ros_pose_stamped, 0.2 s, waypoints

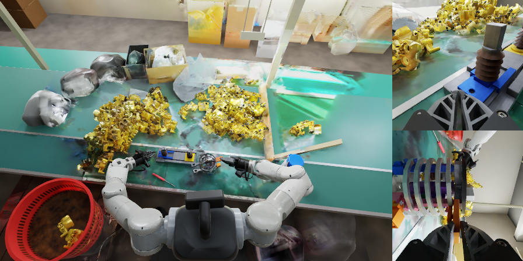R 435 -153 125, 36 92 -12, -1 13 99, 8. L 534 284 50, 54 -74 -40, -81 -59 0, 0. Camera -119 31 1310, 54 -2 -84, -5 -100 -1
right_pose: {position: {x: 0.4347, y: -0.1525, z: 0.1248}, orientation: {x: 0.120, y: 0.738, z: 0.649, w: 0.141}}
right_gripper: {position: 0.0079}
left_pose: {position: {x: 0.5344, y: 0.2844, z: 0.0496}, orientation: {x: 0.746, y: -0.377, z: 0.491, w: 0.248}}
left_gripper: {position: 0.0000}

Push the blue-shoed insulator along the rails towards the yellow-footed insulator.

right_pose: {position: {x: 0.4315, y: -0.1350, z: 0.1478}, orientation: {x: 0.103, y: 0.769, z: 0.612, w: 0.152}}
right_gripper: {position: 0.0000}
left_pose: {position: {x: 0.5344, y: 0.2845, z: 0.0497}, orientation: {x: 0.746, y: -0.377, z: 0.490, w: 0.248}}
